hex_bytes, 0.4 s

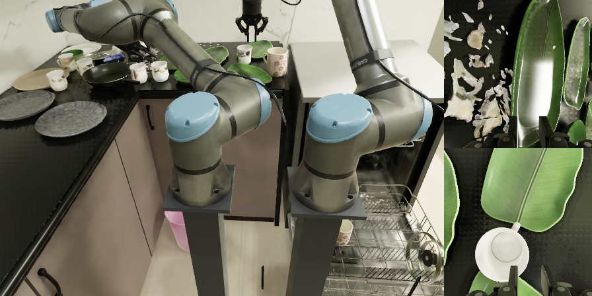R 105 433 1347, 2 98 18, 99 0 -11, 26. L -339 500 1359, 76 64 15, 64 -77 5, 24. Camera 1393, -3 60 80, 100 5 0

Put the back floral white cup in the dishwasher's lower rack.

8377EE9BF8037FE7E6B2B800800800800800800BA0
